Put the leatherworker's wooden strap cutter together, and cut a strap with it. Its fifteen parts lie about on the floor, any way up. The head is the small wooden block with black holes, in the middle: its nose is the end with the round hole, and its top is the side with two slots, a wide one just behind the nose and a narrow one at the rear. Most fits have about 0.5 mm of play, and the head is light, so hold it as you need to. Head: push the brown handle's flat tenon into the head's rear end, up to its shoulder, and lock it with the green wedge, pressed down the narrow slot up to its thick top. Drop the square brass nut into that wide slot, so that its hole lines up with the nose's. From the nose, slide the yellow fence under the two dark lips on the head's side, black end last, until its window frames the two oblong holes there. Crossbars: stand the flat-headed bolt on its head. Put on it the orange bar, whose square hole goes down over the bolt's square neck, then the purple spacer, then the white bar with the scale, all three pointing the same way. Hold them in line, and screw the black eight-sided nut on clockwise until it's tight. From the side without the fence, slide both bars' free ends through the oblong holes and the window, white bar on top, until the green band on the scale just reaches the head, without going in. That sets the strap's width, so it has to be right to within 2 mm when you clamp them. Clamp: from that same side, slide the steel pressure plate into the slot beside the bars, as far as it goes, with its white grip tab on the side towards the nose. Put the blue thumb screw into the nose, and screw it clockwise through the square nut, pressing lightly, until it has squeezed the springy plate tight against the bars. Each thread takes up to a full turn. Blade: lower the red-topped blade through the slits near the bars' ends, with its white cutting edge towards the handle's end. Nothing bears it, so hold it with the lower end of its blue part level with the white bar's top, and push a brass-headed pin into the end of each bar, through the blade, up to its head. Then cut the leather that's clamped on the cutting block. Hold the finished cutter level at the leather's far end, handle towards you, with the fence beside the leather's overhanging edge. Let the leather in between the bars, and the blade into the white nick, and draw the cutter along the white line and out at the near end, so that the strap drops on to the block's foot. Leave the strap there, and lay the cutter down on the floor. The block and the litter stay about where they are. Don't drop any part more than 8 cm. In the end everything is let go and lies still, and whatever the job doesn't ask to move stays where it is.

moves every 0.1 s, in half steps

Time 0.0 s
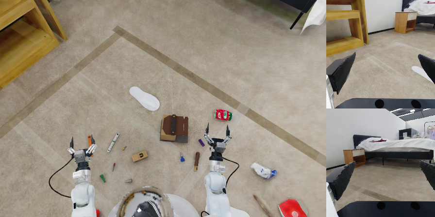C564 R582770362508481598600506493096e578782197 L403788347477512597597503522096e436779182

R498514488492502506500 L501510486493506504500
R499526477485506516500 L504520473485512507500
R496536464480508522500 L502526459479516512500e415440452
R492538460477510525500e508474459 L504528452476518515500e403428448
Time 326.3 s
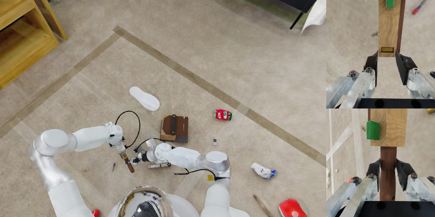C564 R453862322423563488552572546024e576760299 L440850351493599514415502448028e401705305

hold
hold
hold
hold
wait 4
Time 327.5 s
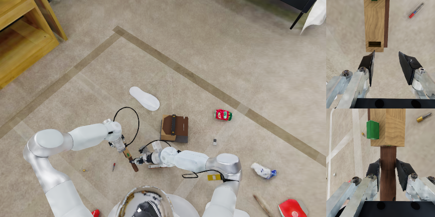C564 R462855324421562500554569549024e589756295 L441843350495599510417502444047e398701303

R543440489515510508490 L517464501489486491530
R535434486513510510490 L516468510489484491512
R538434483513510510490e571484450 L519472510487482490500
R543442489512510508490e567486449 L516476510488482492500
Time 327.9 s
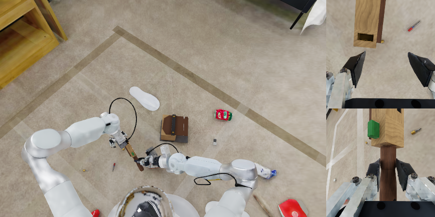C564 R470843323418556513554566552024e604752288 L444837349502600500425501434068e398700303

R548448491512512508490 L519478507488484492500
R549446493515512508490 L521478503487484490500
R548448488514512507490 L518478506487484490500
R549448490512512505490 L518478506487482490500
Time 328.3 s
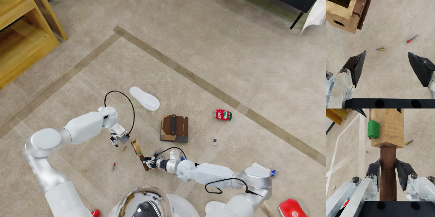C564 R480833323418550527556563554024e615747279 L448833348510599490434499425068e398701303

R549444490514510507490 L519476507487482490500
R548448491514510507490 L519478507487484490500
R548450491514512507490 L518478506487482490500
R548448488514512507490 L520478504487482490500
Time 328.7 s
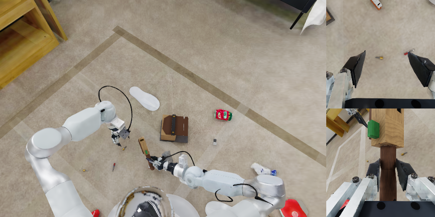C564 R489822323418542539557560556024e623741270 L453828348519596481444494417068e398703303

R548450488512510505490 L518478506487484490500
R546450492514512507490e533474446 L518478506487482490500
R547446497516514507490e530476446 L520476504487482490500
R544450494514512507490 L517478504488482492500
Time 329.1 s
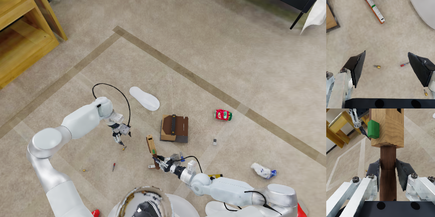C564 R498811323420533550560556558024e629737261 L457823347529592474454489412068e398705304

R508464519512510505490 L521474506484478490500
R475476545512510505490 L525470502478476487500
R472484532508506506490 L514482507488486492500
R470500520 L515482505488484492500
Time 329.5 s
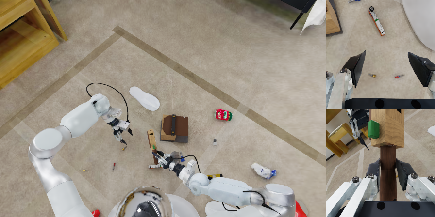C564 R497806329422527557561554558024e628738262 L460819347538587469465482408068e398707304

R464514523 L527472501481478487500e505500503
R470506517 L527468504480474486500e504502502
R487498506 L521470503480474488500
L524468503478474487500
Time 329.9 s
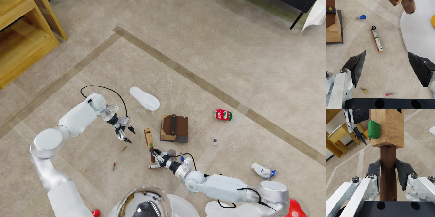C564 R492808332422526557561554558024e625742265 L468812346555575464481470407068e398709303

L525470502478474487500
L527468504478474487500
L525466502477474485500
L525468502477474485500
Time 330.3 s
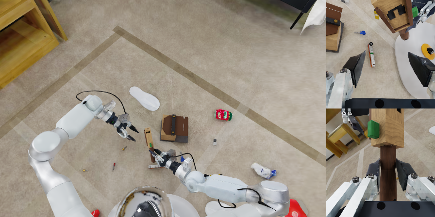C564 R492808332422527557561554558024e625742265 L474804346570563465495456411068e395712301

L525468502478474487500
L528468499480474486500e483500486
L529468497480476486500
L515484493486486493500
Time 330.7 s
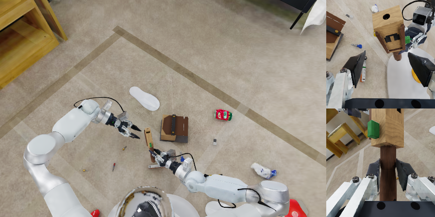C564 R492808332422527557561554558024e625742265 L480798346581551470505443418068e392713298

L515486496489488493500
L519482497487486490500
L517484496488488492500
L513488497490490495500
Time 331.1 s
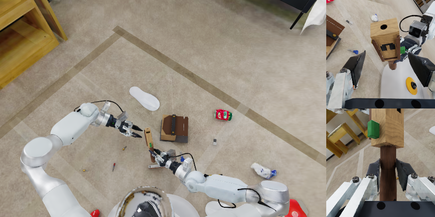C564 R492808332422527557561554558024e625742265 L483794346586544475510436423068e389714296

L513486497490492495500
L510488497493492495500
L512490498493492495500
L512490495490492495500
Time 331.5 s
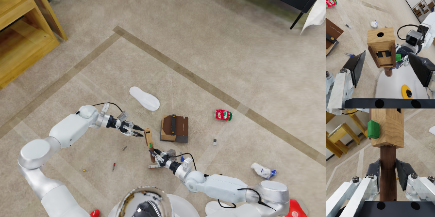C564 R492808332422527557561554558024e625742265 L485791346589539478512432428068e387714294

L509494495495496497500
L505498496
hold
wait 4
L506506498495496494500
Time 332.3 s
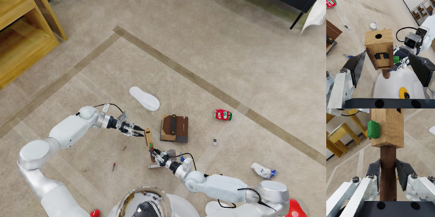C564 R492808332422527557561554558024e625742265 L487790346591537479512430429068e387715294

L510510497489492491500
L510522494487488488500
L513522497484484485500
L513522494487488488500
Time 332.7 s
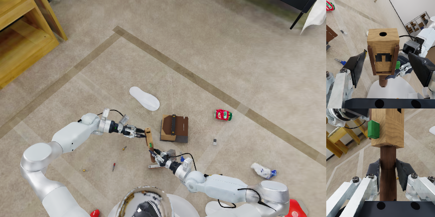C564 R492808332422527557561554558024e625742265 L490794344595526484510422438068e386721293

L513516494494492492500
L514506501496496495500
L509504498
L510504499
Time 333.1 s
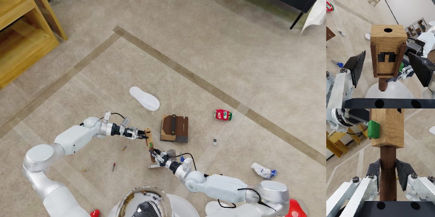C564 R492808332422527557561554558024e625742265 L493795344596523486510420440068e387724292

L511502501
L514502498499498498500
L516502497
L510504497
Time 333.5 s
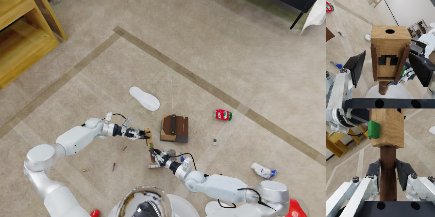C564 R492808332422527557561554558024e625742265 L495796344597522487510420441068e387724293

L504500499500500500460
L500500500500500500460
L500498500500500500460
L498500501500500500460
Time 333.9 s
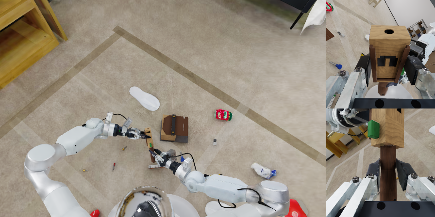C564 R492808332422527557561554558024e625742265 L496796344597522486510420441044e388725293

L498500501500500500460
L498500501500500500460
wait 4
R500500500500500500521
R500500500500500500521
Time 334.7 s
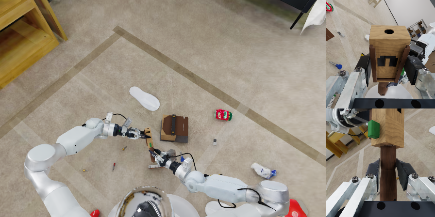C564 R492808332422527557561554558031e625742265 L495796344597522486510420441044e388725293

R500500500500500500518
R500502500502500499507
hold
hold
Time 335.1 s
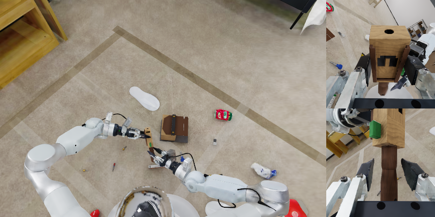C564 R492808332422526557561554558043e626741264 L495796344597522487510420441044e388725293

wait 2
R521494485
R542488469
R560492462499496496514
R567498461499494493514
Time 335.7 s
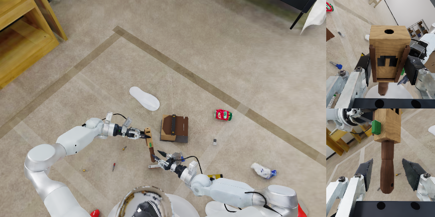C564 R500806326421527556560553559050e630736259 L495796344597522486510420441044e388725293

R547502478500498494511
R546518487499494490500
R552528484500486484500
R570538493503486479500
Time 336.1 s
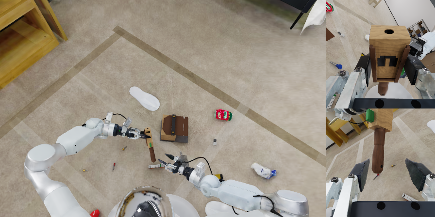C564 R509810322420534550560548564057e634728254 L495796344597522486510420441044e388725293

R570540496503486479500 L507500486506506500490
R570542496500484479500 L515502474510512499490
R568540497502486480500 L519500470512514498490
R568540500503486479500 L523500465514518498490
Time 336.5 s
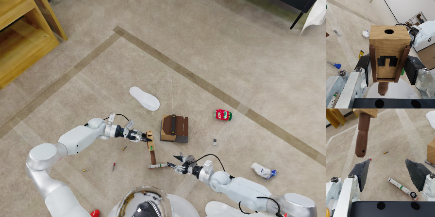C564 R522818320420544541558539571057e636723250 L498797339595523480505424435044e389725294

R569544494502484477500 L523502459514520498490
R568540497502486480500e506490482 L526500460514520498490
R568542497502486480500e504494483 L521500463514518498490
R567542496502484480500 L521500469512516498490
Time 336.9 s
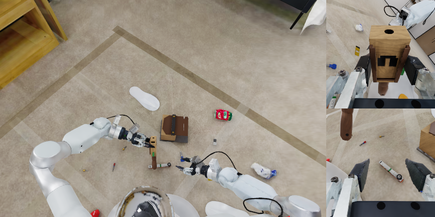C564 R534826317422555531553531579057e637720248 L502798331592525470495431428044e392725296

R566540497502486480500 L518500472510514499490
R567540498503486479500 L510498484507508499490
R568540497503484479500 L503496497
R568540497502486480500
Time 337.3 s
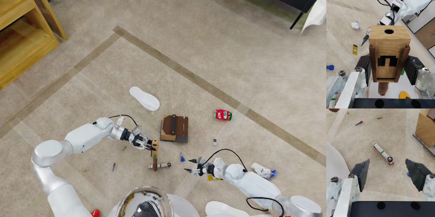C564 R547834316427565523547522585057e637719248 L503798328591526466491434425044e393724298

R567540496502486480500
R567540493500484479500
R567540496502484480500
R564540498502486480500
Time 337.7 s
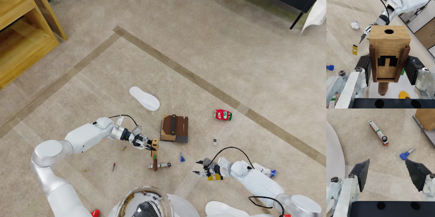C564 R560843314435574516539515591057e637719248 L504798328591526466491434425044e393724298

R563540494502484480500
R560538494500484482500
R561540495500486482500
R563540494502484480500
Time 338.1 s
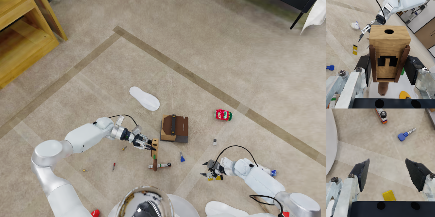C564 R572851312444583509530510595057e636720250 L503798328591526466491434425044e393724298

R562540492502484480500
R561538495502484480500
R560538494502484480500e497516503
R560538494501486483500e496518501
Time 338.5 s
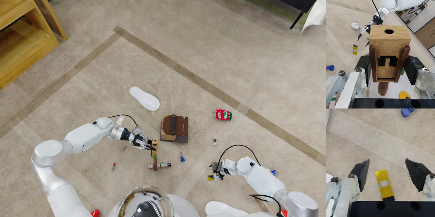C564 R585859310456590504519505598057e636722251 L503798328591526466491434425044e393724298

R560540494500486482500
R564540492502484480500
R559538492500484482500
R562538492500484482500
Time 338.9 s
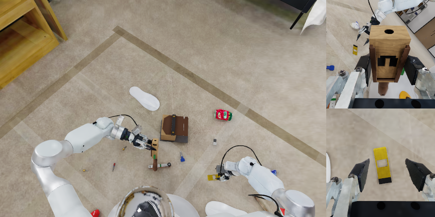C564 R596866308467594500509503600057e635725252 L503798328591526466491434425044e393724298

R554536496501486483500
R547530497501488486500
R537524495501490489500
R531520497501492489500
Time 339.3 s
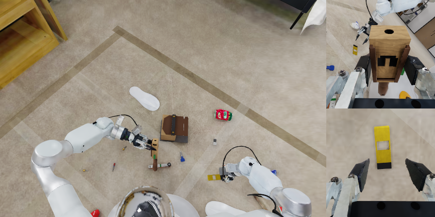C564 R607873307477597498499501600057e634727255 L503798328591526466491434425044e393724298

R526516496501494492500 Le495508494
R520514496500496494500 Le495508494
R519512497500496494500
R516510497500496494500
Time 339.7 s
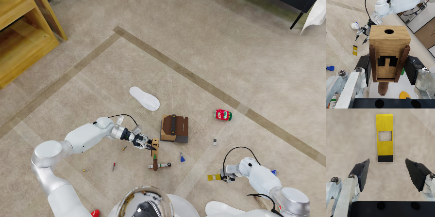C564 R610875307482598498496501600057e634728255 L504798328591526466491434425044e393725297

R514508498
R516508497499496496500
R516510497500496494500
R507506499
